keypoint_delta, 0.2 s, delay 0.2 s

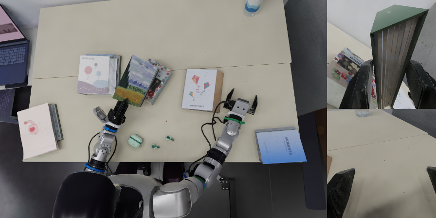R 200 835 216, 39 21 90, 92 -5 -38, 82. L -260 741 190, 50 -24 83, 53 -67 -51, 34. Camera 870, -15 97 19, 99 15 0

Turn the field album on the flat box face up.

R500500500496500502504500498 L503507507482541522532506478
